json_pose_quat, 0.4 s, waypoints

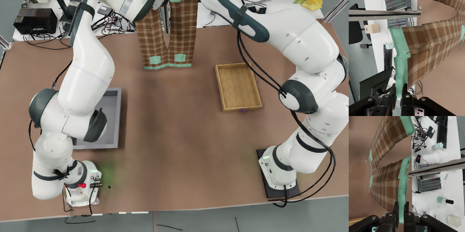R 627 -107 574, 48 20 -85, 87 1 49, 12. L 619 135 582, 62 24 -74, -76 0 -64, 12. Camera -183 30 1201, 38 -2 -92, -8 -100 -1
{"right": {"position": [0.627, -0.107, 0.574], "rotation": [0.112, 0.659, 0.702, 0.246], "gripper": 0.012}, "left": {"position": [0.619, 0.135, 0.582], "rotation": [0.319, -0.690, 0.629, -0.162], "gripper": 0.012}}

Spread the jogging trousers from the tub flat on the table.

{"right": {"position": [0.627, -0.108, 0.577], "rotation": [0.113, 0.659, 0.702, 0.247], "gripper": 0.000}, "left": {"position": [0.620, 0.135, 0.582], "rotation": [0.318, -0.690, 0.629, -0.162], "gripper": 0.000}}
